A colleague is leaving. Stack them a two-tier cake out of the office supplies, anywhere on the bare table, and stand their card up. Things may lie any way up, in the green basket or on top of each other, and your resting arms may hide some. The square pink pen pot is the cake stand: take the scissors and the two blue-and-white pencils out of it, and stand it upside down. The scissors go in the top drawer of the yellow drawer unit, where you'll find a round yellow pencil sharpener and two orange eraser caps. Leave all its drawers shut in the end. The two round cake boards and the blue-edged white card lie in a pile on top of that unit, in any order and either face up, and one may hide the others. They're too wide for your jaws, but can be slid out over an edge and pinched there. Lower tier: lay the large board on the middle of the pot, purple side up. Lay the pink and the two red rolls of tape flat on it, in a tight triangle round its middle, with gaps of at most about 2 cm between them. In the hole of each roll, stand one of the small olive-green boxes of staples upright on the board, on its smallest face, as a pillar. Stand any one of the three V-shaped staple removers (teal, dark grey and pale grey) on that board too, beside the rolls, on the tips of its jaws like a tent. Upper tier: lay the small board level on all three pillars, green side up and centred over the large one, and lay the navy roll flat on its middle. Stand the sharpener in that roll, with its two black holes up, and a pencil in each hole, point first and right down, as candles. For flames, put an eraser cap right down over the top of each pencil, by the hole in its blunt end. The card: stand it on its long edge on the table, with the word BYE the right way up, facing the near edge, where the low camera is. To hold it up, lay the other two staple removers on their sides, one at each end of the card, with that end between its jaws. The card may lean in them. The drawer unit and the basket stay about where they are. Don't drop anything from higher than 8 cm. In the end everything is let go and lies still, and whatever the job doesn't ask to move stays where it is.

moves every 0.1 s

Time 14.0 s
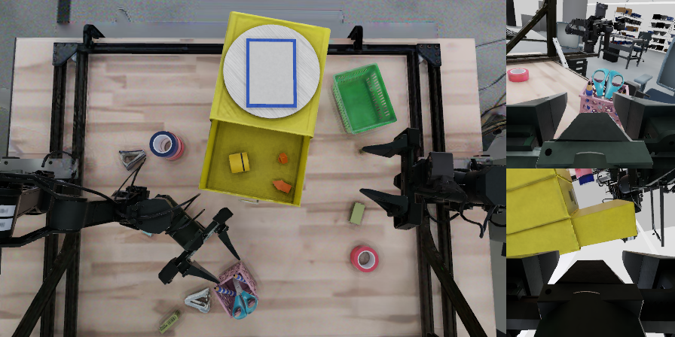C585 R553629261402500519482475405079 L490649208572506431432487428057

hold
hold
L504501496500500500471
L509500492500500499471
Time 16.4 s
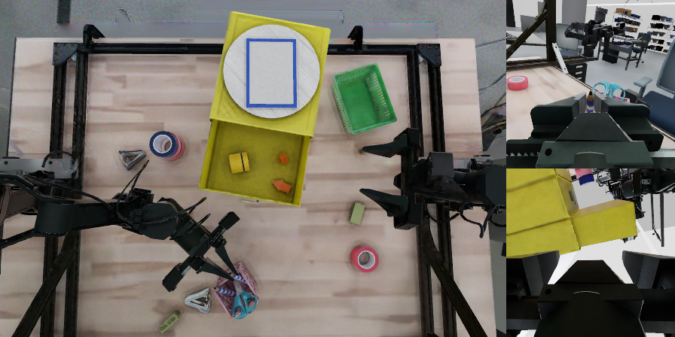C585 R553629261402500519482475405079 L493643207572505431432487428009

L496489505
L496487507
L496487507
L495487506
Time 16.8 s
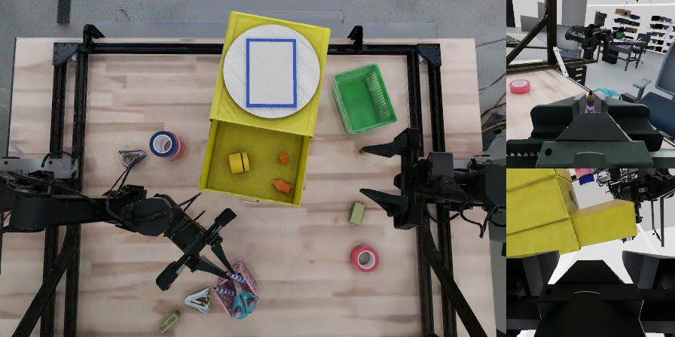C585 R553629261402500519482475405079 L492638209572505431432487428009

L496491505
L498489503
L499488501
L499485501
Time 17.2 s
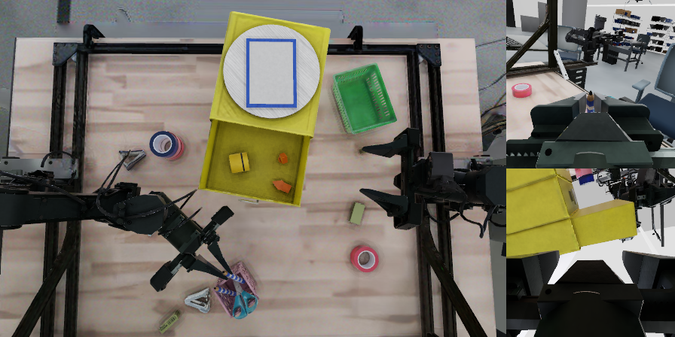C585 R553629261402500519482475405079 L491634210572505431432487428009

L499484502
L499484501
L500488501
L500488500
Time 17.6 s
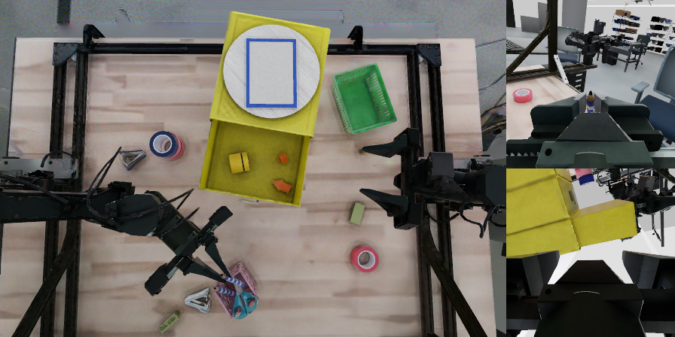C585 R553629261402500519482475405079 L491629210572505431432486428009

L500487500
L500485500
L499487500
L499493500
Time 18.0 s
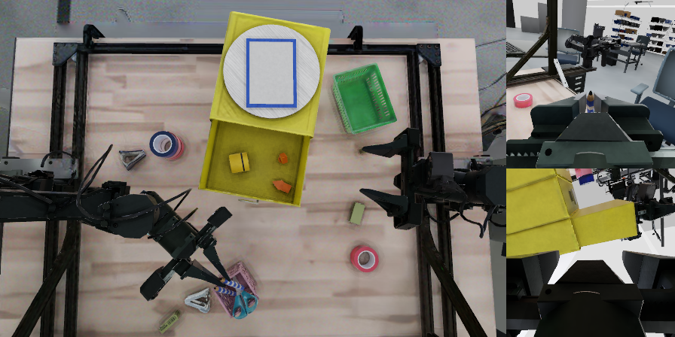C585 R553629261402500519482475405079 L491624210572505431432486428009

L500497500
hold
hold
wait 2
L500493500
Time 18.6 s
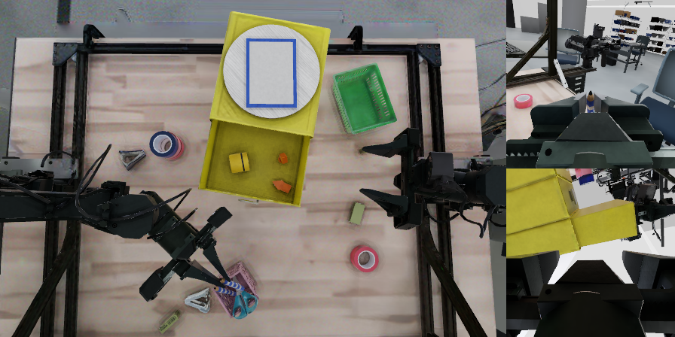C585 R553629261402500519482475405079 L491623210572505431432486428009

L499488500
L500489500
L500490500
L500487501
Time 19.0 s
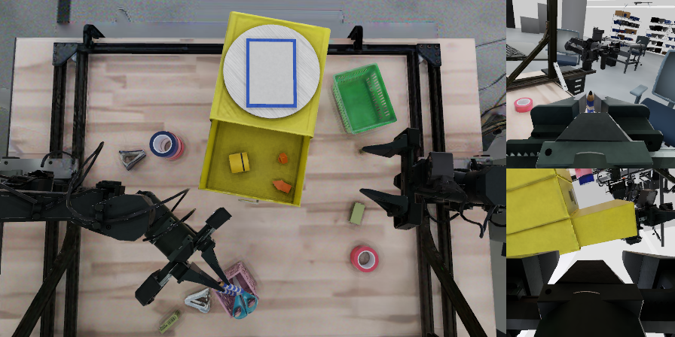C585 R553629261402500519482475405079 L491619210572505431432487428009

L500491500492500508492
L500497501484499516492
L500500500471499529492
L500501500463499537492
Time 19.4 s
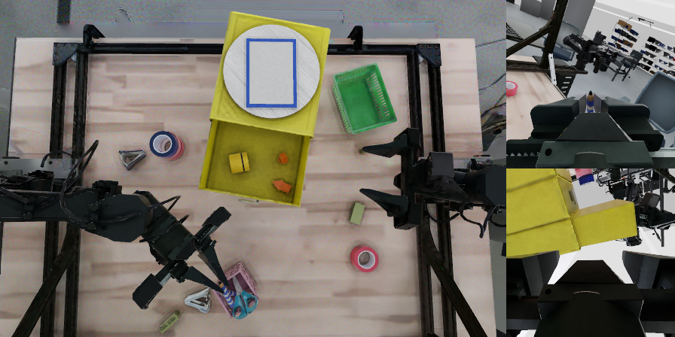C585 R553629261402500519482475405079 L490617210572505430441450436009

L500501500459499541492
L500500500460498541492
L500500500460498541492
L501500500459499540492
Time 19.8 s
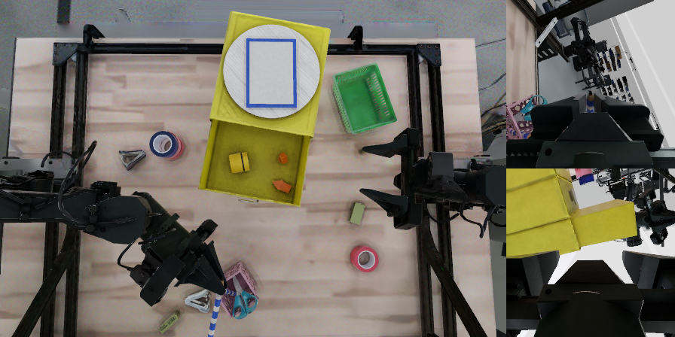C585 R553629261402500519482475405079 L490617210572505430487403479009

L500500500467499532492
L500500501475499525492
L501500501489499512492
L501500500496500504492
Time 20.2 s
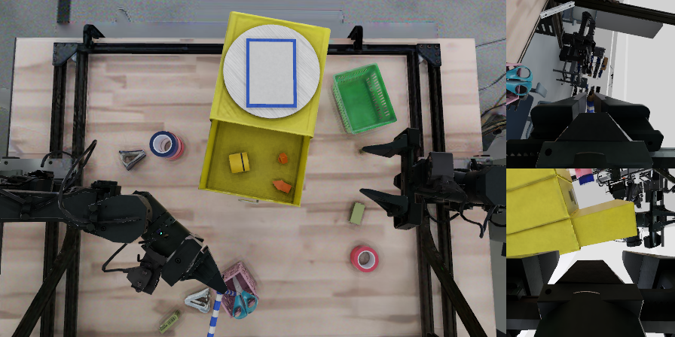C585 R553629261402500519482475405079 L490617210572505430516402509009

hold
hold
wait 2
L500501500
L499500498497498503492
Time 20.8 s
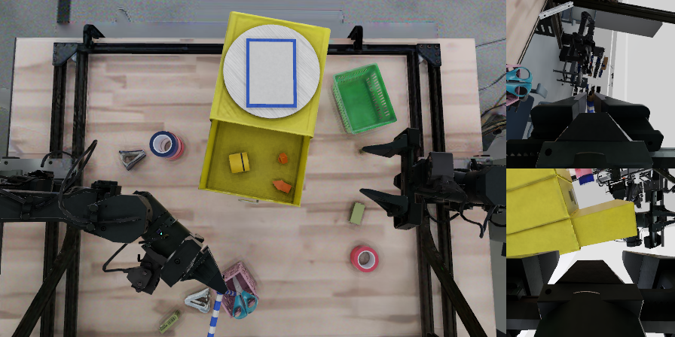C585 R553629261402500519482475405079 L490617210572505431515402509009

L499499496494495505492
L499498494491493508492
L498498493489491510492
L495497493486490511492
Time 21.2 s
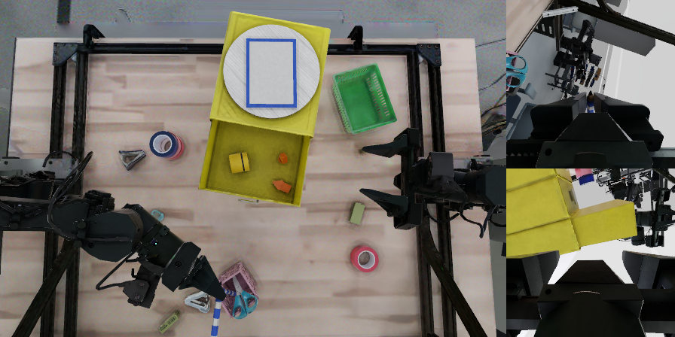C585 R553629261402500519482475405079 L489616207578505438524406523009

L494497494483488512492
L492497494480487513492
L490497495478486513492
L488497496477486512492
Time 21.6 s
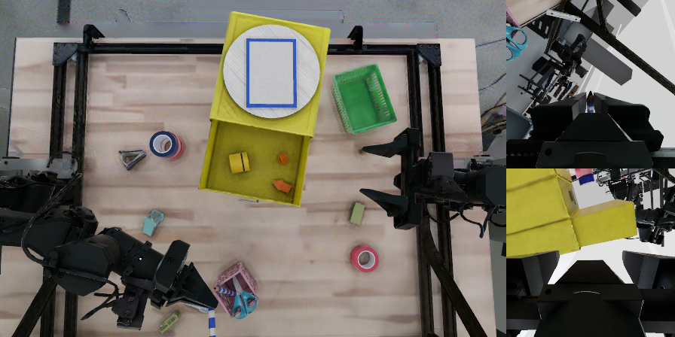C585 R553629261402500519482475405079 L486615204588504452532421553009

L486497499475485512492
L483497502474485511492
L482497505473485509492
L481498506474486507492
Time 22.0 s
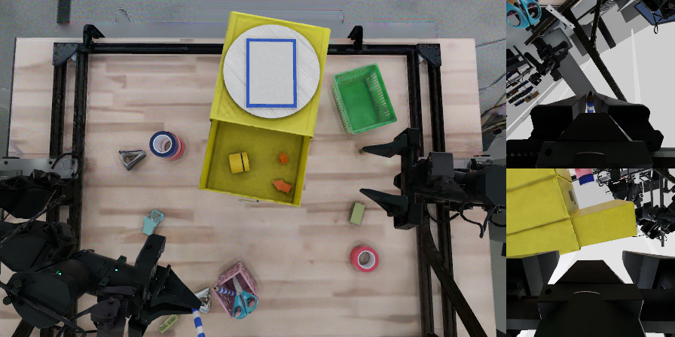C585 R553629261402500519482475405079 L480613205596502471526449582009

L480498507474486506492
L480499508475487505492
L481499509476488504492
L483499510479489502492
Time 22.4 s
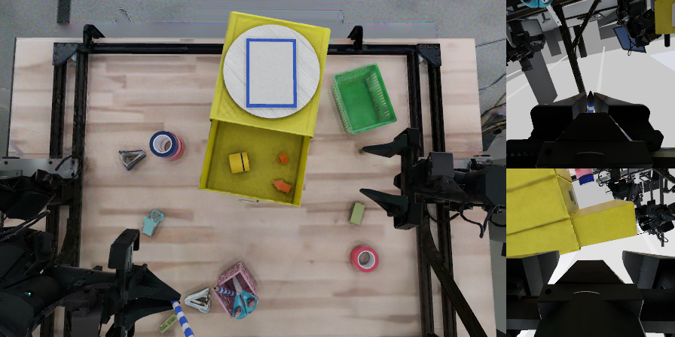C585 R553629261402500519482475405079 L472612207599501489511481597009

L485500509482491501492
L487501508485493501492
L490500506488495501492
L494500504493496500492
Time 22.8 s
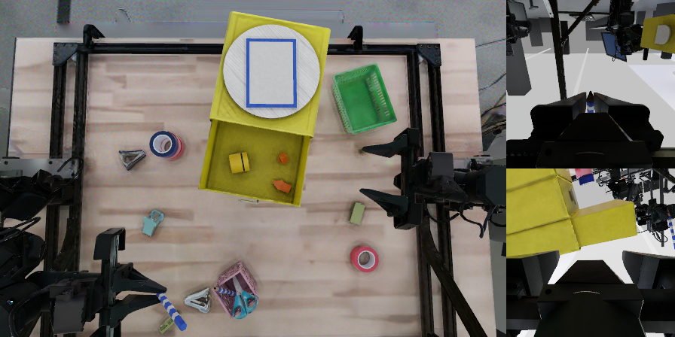C585 R553629261402500519482475405079 L467612210600500498502500600009

L498501502
hold
hold
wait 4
R498496500496501500500
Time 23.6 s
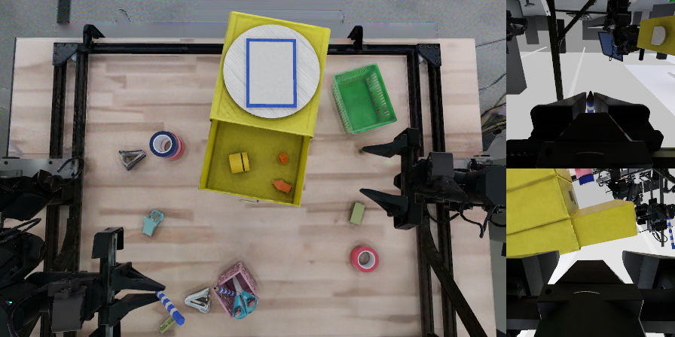C585 R552630261402501519481475405079 L467612211600499499501501600009

R495492500492502499500
R490485500486505500500
R485480498483507500500
R480480495482508501500
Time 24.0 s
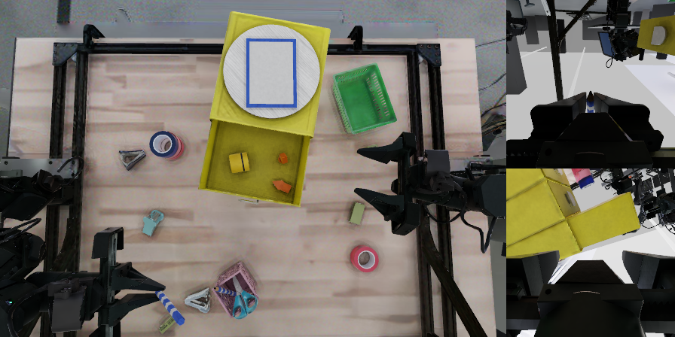C585 R548626260403508525474458413079 L467612211600499499501501600009

R476481492482508501500
R472483487483508503500
R470486483484509503500
R479490487489506503500
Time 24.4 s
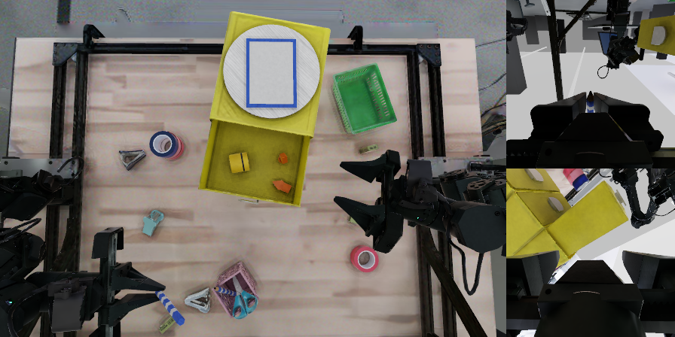C585 R538621255407513534465440428079 L467612211600499499501501600009

R481495483490506503500
R478499477490506503500
R476498474489507505500
R477500474489508506500
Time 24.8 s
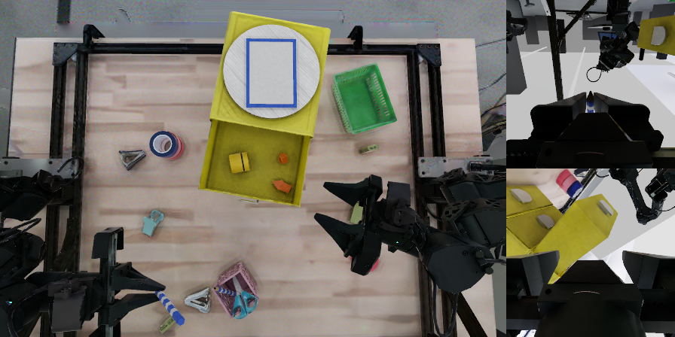C585 R530622246409514540462431439079 L467612211600499499501501600009

R477503473489508508500
R481504476490507507500
R481503482490507509500
R479503483488508511500
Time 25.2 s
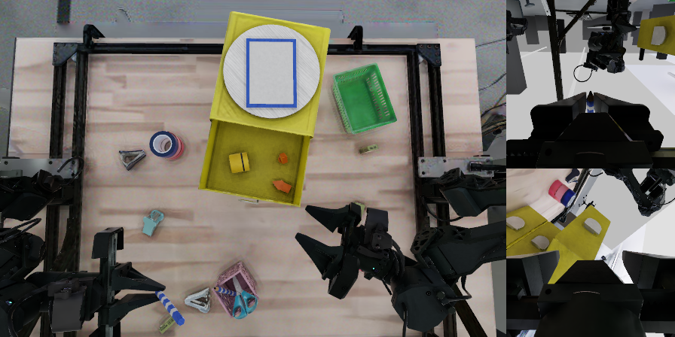C585 R522625237413511547464420452079 L467612210600499499501501600009

R478502490486509513500
R479499498486508513500
R479499504486508513500
R479499506487508513500
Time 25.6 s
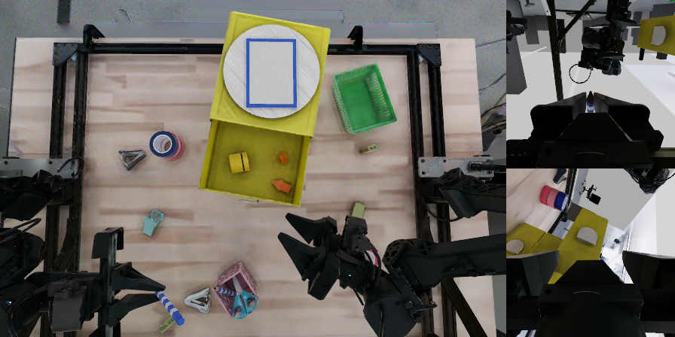C585 R514627236417507556474407472079 L467612210600499499501501600009

R480501508487508514500
R482501507488507513500
R488500505492504509500
R490500504494503508500
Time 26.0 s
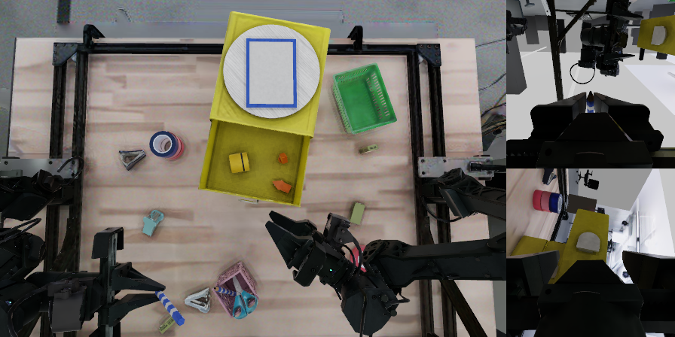C585 R508628239421503562486402487079 L467612210600499499501501600009

R491502504495503507500
R491501504494504507500
R493500503495503506500
R494499503496502505500
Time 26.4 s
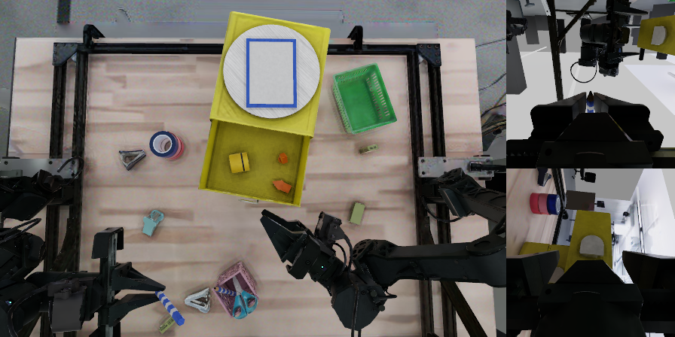C585 R506629241424501565493400494079 L467612210600499499501501600009

R494500503497502504500
R495500502497502504500
R495499502497501504500
R495500502497501504500
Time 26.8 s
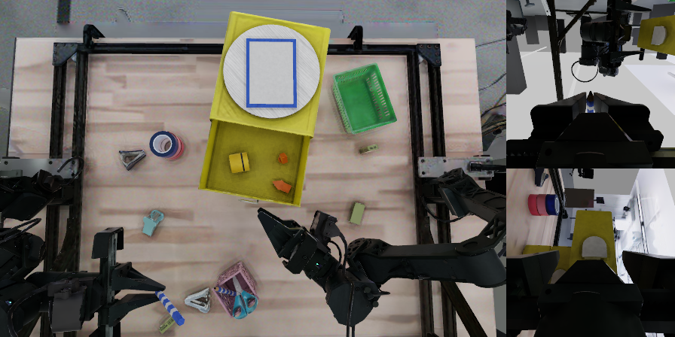C585 R504630242425500567497400498079 L467612210600499499501501600009

R496499501498501503500
R498497500
R499497500
R499497500
R499497500
R499497500
R498498499
R498498500
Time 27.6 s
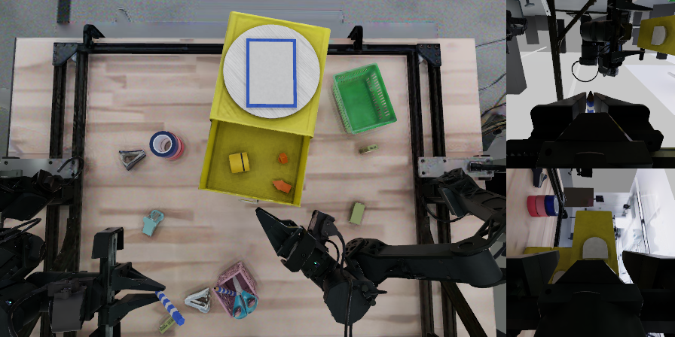C585 R503630242426500567499400499079 L467612211600499499501501600009

R499498499
R499498499
hold
R499498500
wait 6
R496500504500500500475
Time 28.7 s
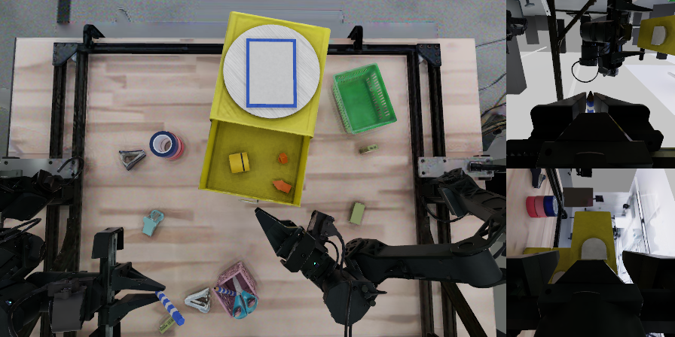C585 R503630242426500567500400499075 L467612211600499499501501600009

R493499506500500500475
R493500507500500500485
R495500504
R496500503
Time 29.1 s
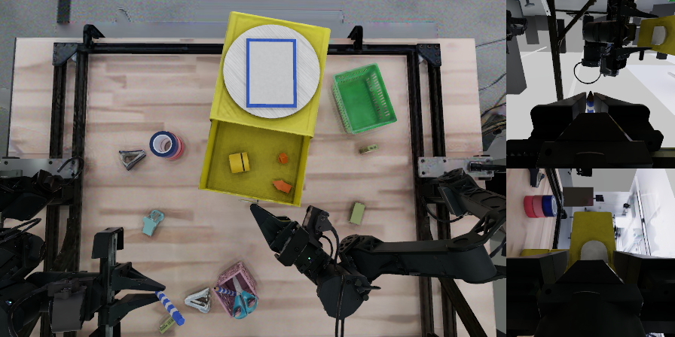C585 R501630244426500567500400499055 L467612211600499499501501600009

R496500504
R496500504
R496500504
R496500503
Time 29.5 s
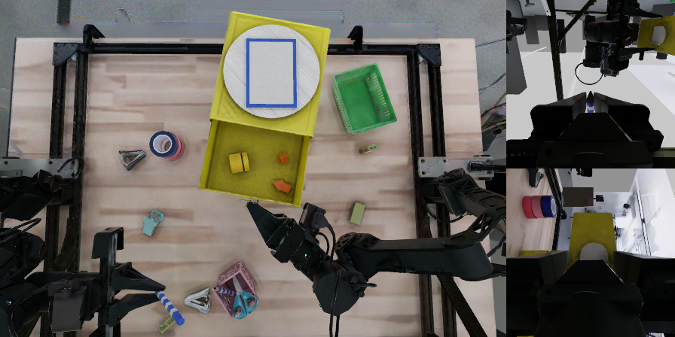C585 R499630246426500567500400499055 L467612211600499499501501600009

R496499503
R498500502
R499500500500500500465
R500500500500500500465
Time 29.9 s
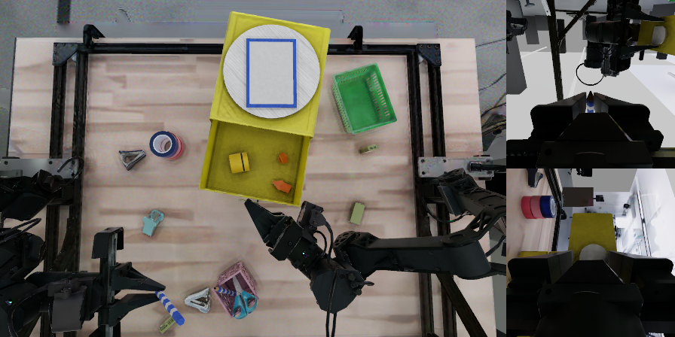C585 R498629246426500567500400500040 L467612211600499499501501600009

R500499500500500500476
R500502501500500499486
R500502500500500499485
R500502500501500499485
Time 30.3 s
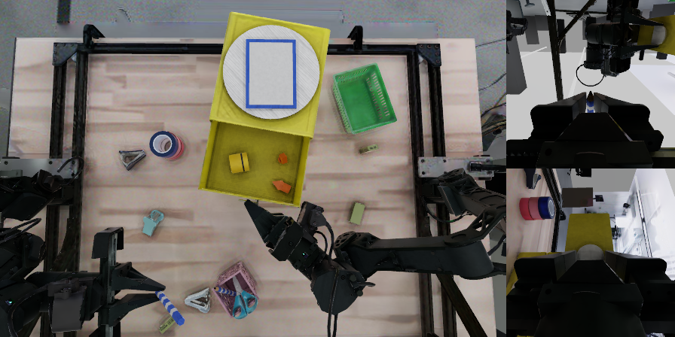C585 R498629246426500567501400500035 L467612211600499499501501600009

R500502500
R501503501
R500502501
R501502500
R500502500
R500502500
R500502501
R500502500
R500502500
R501502500
R500501500
hold
R499501495
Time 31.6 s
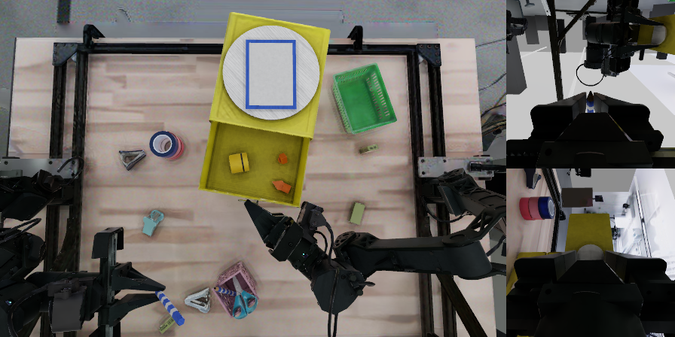C585 R498629246426499567501400500035 L467612211600499499501501600009

R498501489
R497502485
R497501485
R497500486
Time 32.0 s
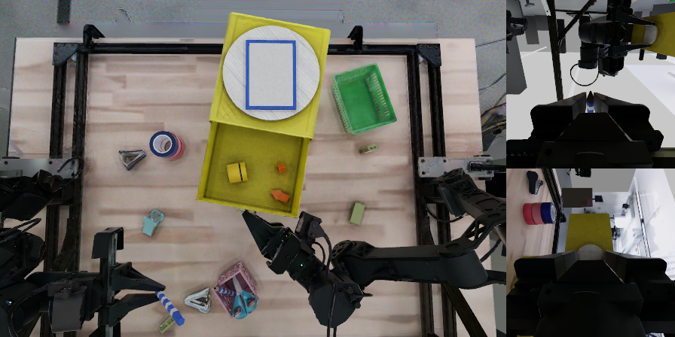C585 R497629241426499567501400500035 L467612211600499499501501600009

R498500487
R499500493
R500501497
R500501500500500500523
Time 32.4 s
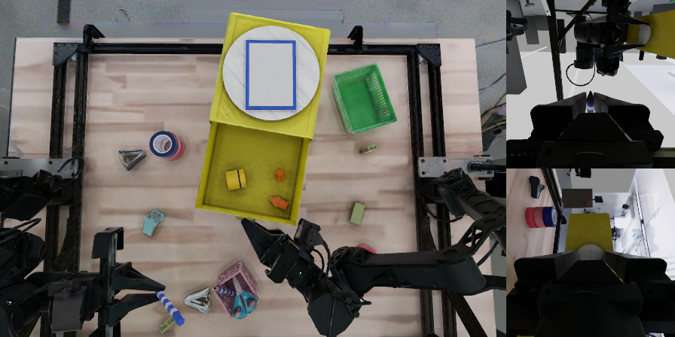C585 R497629238426499567500400500037 L467612211600499499501501600009

R500500500499500500523
R500500500500500500518
hold
hold
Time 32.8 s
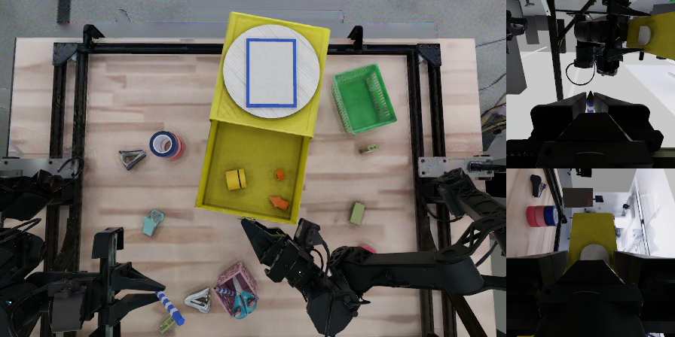C585 R497630238426500568500400499057 L467612211600499499501501600009

hold
hold
R505500495
R509500491
R512500488
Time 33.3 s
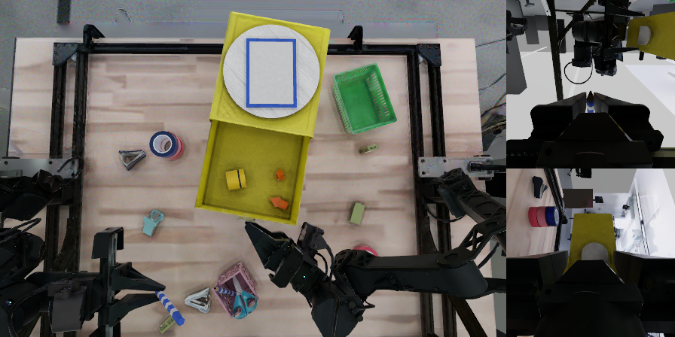C585 R499630236426500567500400499057 L467612211600499499501501600009

R513500489
R509490492
R506480497
R502474500
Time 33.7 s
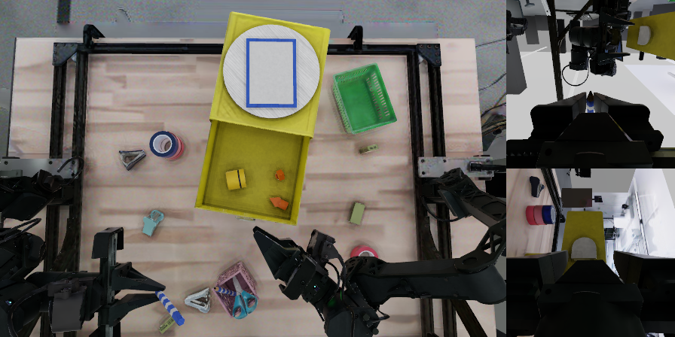C585 R502625233426499567500400499057 L467612211600499499501501600009

R501474499
R500484499
R500493500
hold
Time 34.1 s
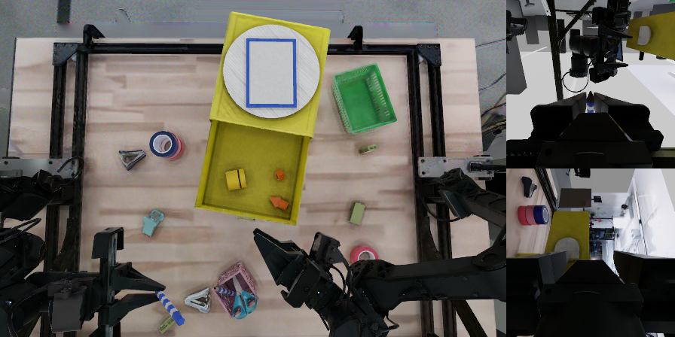C585 R502620233426499567500400499057 L467612211600499499501501600009

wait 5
R491494499499498498500
R482488498498495497500
R475481499496493495500
R471478500495492493500
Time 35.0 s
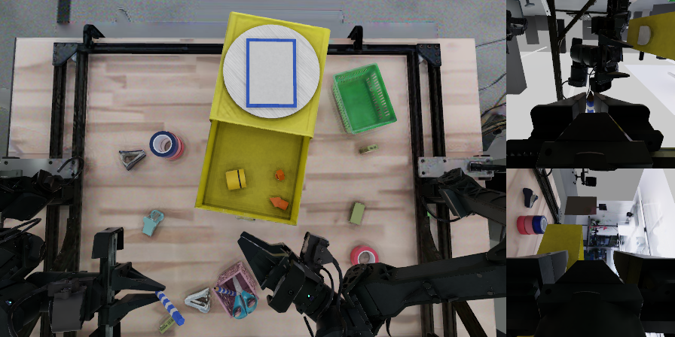C585 R495615233422506562494400502057 L467612211600499499501501600009

R475475503494492491500
R480478505493491490500
R487480509489493490500
R492483511487494489500
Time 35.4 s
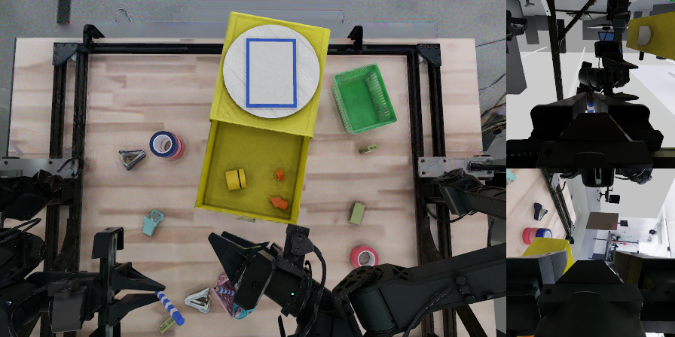C585 R487607235419525552479403513057 L467612211600499499501501600009

R496490514485496489500
R497496514483497490500
R497504515482500492500
R496508514481501493500
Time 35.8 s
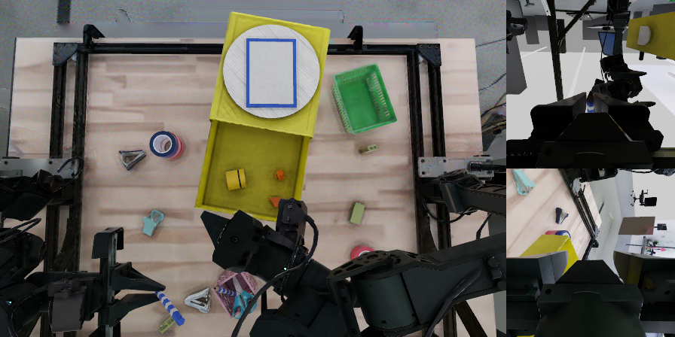C585 R486606241423547543466413535057 L467612211600499499501501600009

R496512514481503494500
R497511513480503494500
R500512513481504494500
R501511512481505494500
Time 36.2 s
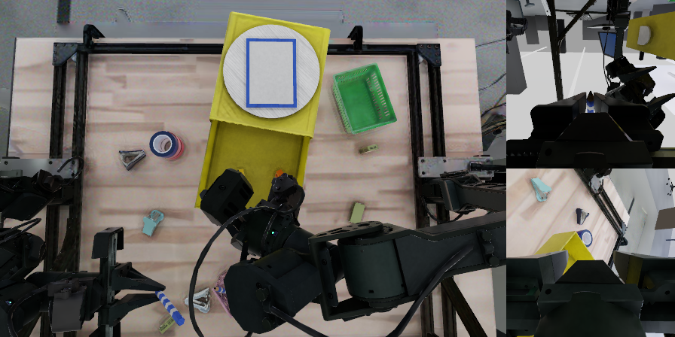C585 R485611247430564532462428558057 L467612210600499499501501600009

R503510511481506494500
R504509510481507494500
R506508510482507494500
R506507510482507494500
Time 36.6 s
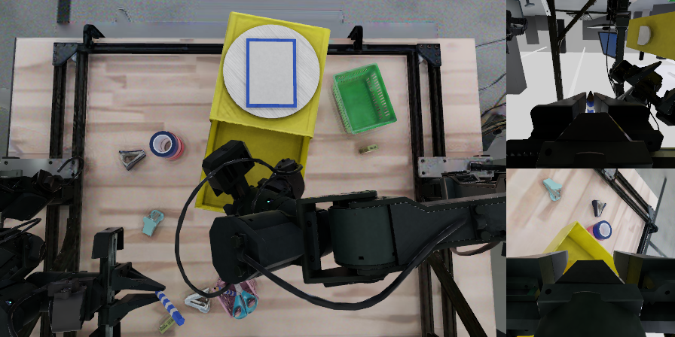C585 R487614251439576521463449578057 L467612210600499499501501600009

R507507509482508494500
R509506508482508494500
R510505507483509494500
R509504505485508494500
